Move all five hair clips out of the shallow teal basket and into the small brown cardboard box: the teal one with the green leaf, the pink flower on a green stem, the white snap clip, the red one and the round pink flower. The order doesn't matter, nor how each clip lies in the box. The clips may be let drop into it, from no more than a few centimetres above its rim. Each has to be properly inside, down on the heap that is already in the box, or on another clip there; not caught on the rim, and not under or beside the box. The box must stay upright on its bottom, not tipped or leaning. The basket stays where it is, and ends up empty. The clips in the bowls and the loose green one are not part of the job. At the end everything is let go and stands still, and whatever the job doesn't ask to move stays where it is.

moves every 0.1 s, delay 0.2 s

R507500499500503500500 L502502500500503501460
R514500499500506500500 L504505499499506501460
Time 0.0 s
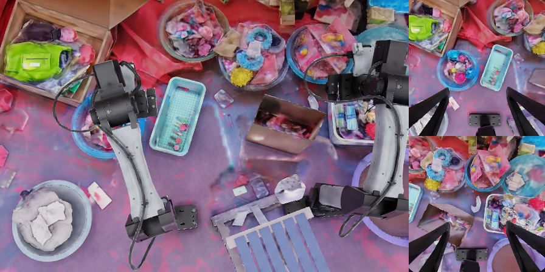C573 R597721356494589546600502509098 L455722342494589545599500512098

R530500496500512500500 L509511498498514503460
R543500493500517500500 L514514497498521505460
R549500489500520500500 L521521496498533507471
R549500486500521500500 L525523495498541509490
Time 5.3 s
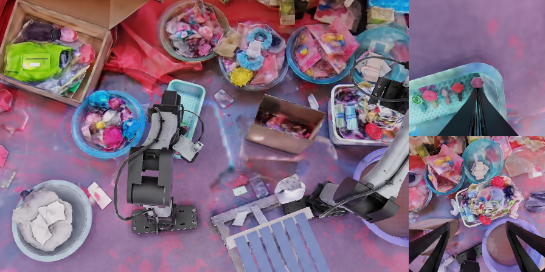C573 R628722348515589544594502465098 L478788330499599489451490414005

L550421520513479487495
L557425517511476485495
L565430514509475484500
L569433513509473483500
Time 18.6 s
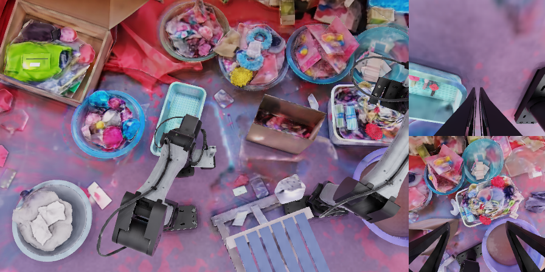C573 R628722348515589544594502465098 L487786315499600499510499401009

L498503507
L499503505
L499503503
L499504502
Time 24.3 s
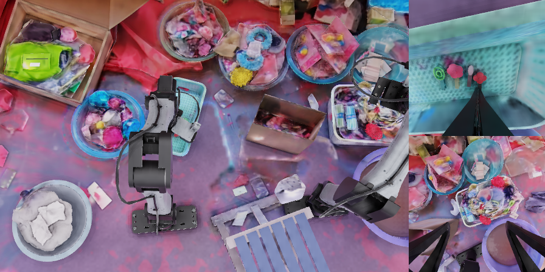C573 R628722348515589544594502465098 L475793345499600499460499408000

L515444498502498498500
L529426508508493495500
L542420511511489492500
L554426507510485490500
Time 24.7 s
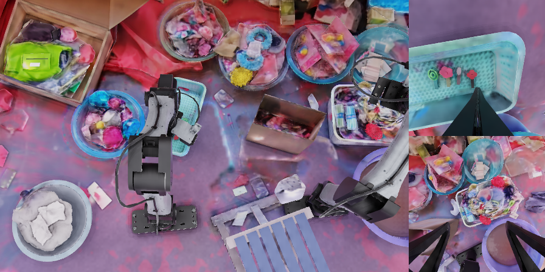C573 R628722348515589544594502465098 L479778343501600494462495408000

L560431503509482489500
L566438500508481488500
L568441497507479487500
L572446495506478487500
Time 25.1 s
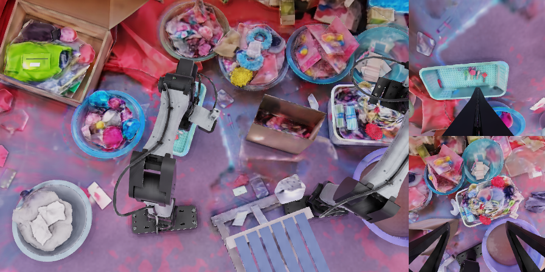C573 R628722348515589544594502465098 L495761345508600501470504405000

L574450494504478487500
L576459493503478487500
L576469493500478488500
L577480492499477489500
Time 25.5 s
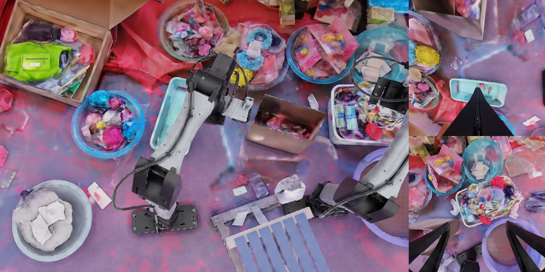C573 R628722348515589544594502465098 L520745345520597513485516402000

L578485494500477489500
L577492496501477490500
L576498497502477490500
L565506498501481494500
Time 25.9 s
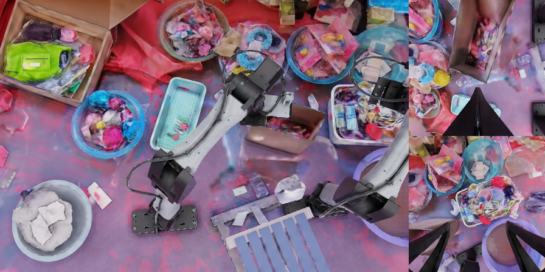C573 R628722348514589544594502465098 L548741342529594517502517401000

L555511498500486497500
L537508501501489499500
L525505502502492499500
L513497502503494499500
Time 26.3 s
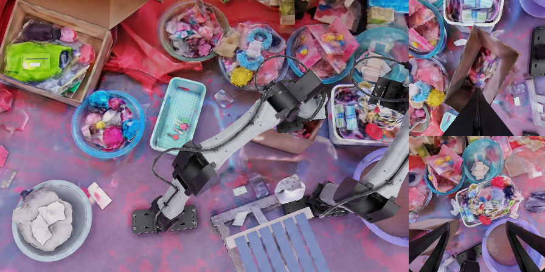C573 R628722348514589544594502465098 L568746341531593519513515402000

L507493502503496498500
L504492501503497499500
L504493500502497499500
L503493500502498499500
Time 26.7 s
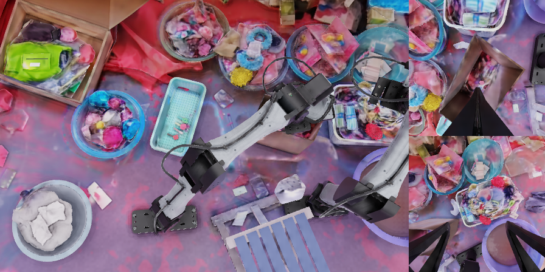C573 R628722348514589544594502465098 L571747342531593520516516403000

L503495500
L502496499
L501497499
hold
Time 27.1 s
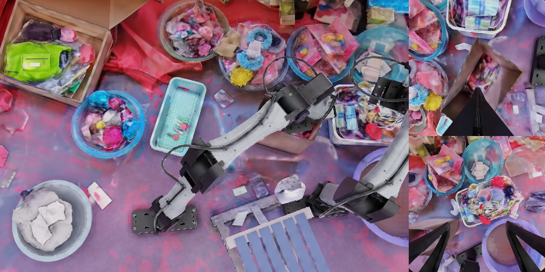C573 R628722348514589544594502465098 L572746342532592522518517403000

hold
hold
hold
hold
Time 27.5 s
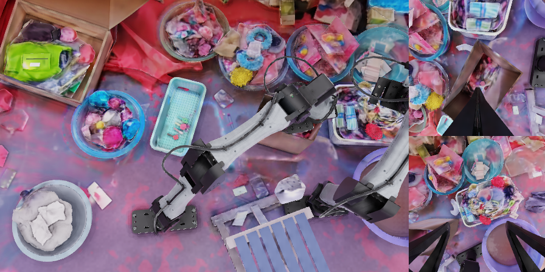C573 R628722348514589544594502465098 L572745342531592523518518403000

hold
L494496500500500500520
L488492501500500500520
L467485502500501501513
L448479502500503501500
L426480503500507503500
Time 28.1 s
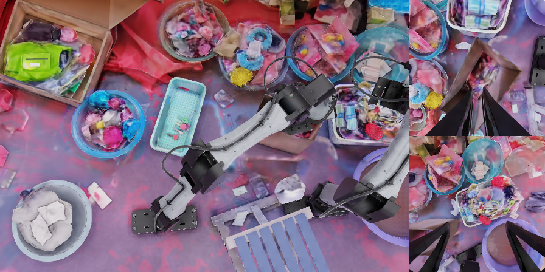C573 R628722348514589544594502465098 L567746342528594521518516403019

L417482501499512504500
L417495497498517505500
L421508495497520506500
L424519494496522507500
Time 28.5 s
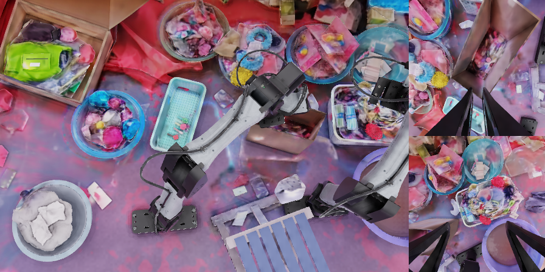C573 R628722348514589544594502465098 L544742345523595519514516402019

L425523493496523507500
L427527492496523507500
L429530491496523507500
L432534492497523506500
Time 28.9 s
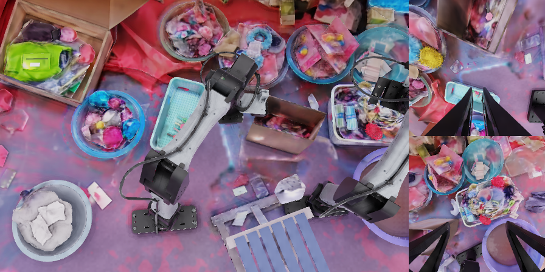C573 R628722348514589544594502465098 L518751345514599509499509400019

L434537494498523506500
L436542494498523507500
L437546494498523508500
L443552493498522508500
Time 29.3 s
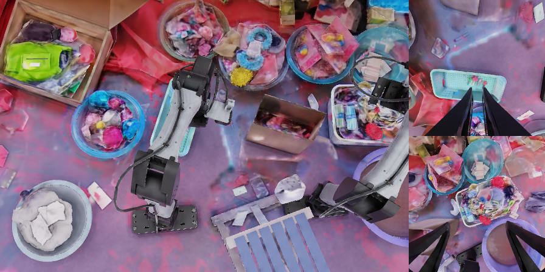C573 R628722348514589544594502465098 L493766345507600500480502402019

L448557492497520507500
L464551490496515505500
L476544488495511503500
L488530488496507501500
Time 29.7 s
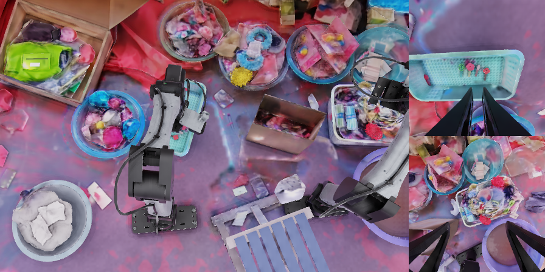C573 R628722348514589544594502465098 L479780346500600501468501405019

L492522488497504500500
L495516489497503500500
L496513489497502500500
L496510490
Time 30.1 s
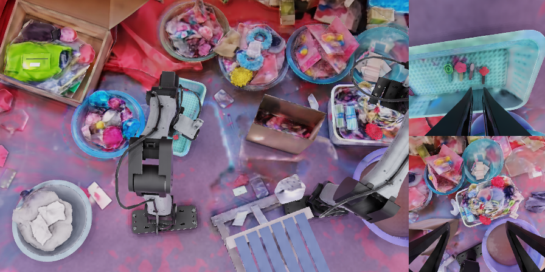C573 R628722348514589544594502465098 L477787346499600500463499407019

L496509490
L497508490
L497508490
L497508490
L497506492
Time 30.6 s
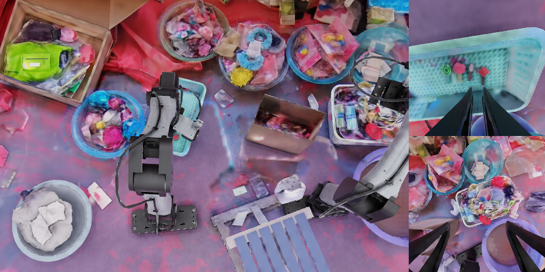C573 R628722348514589544594502465098 L476788345499600499462498407019

L498503496
L500501498
hold
hold
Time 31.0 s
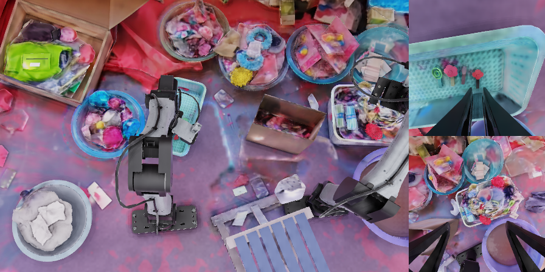C573 R628722348514589544594502465098 L475789343499600497462497408019

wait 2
L501503499
L502506498501501499500
L502508497
L502508497
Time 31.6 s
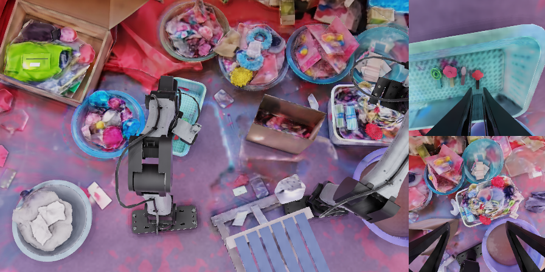C573 R628722348514589544594502465098 L475791343499600497462497408019

L502508499
L502509499
L502510499
L502511498
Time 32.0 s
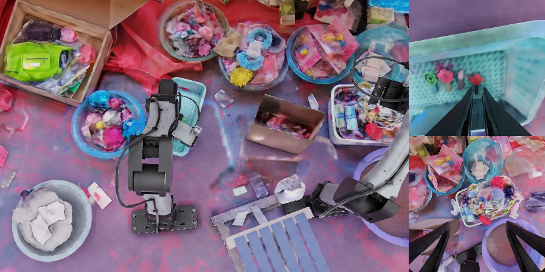C573 R628722348514589544594502465098 L475793343499600499461499408019

L502508497
L502507497
L502507497
L502507497
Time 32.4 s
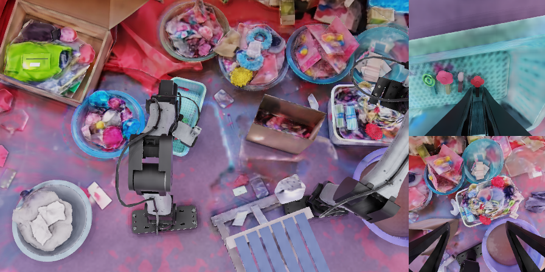C573 R628722348514589544594502465098 L475794343499600500461499408019

L502507497
L502507497
L502507497
L502507497
L502507496
L502507496
L502507496
L502507496
L502506496
L502507496497500499480
L502506496497500499480
L501507495497500500495
L501507495497500500495
L501506495497500500495
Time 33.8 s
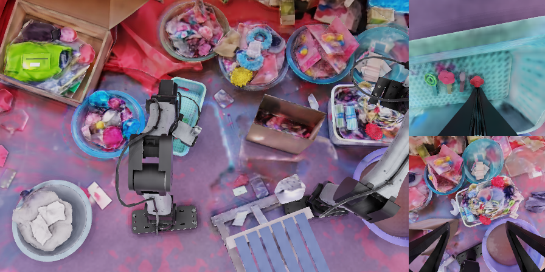C573 R628722348514589544594502465098 L476794343499600499461499408005

L501502495497500500495
L501497496497500500495
L502491496497500500495
L502484497
L509462502500499499495
L515440510504498498496
L529423518510493495496
L541416519514489492495
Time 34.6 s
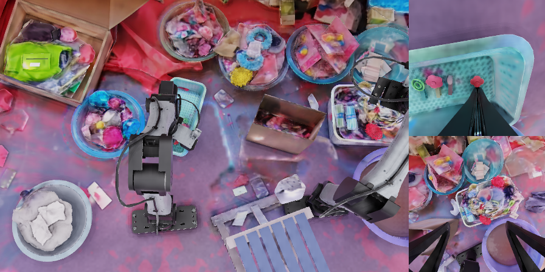C573 R628722348514589544594502465098 L476789338499599488461489408005

L553420515514485490495
L559425511512483489496
L566431508510481488496
L569434505510479487496
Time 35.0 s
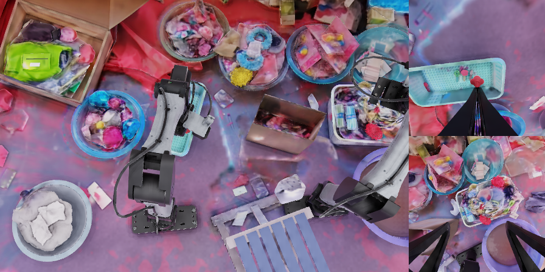C573 R628722348514589544594502465098 L490767342505600497468498405005

L573439503509478486496
L574445500507478486495
L577454499505478487496
L578463498503478487495
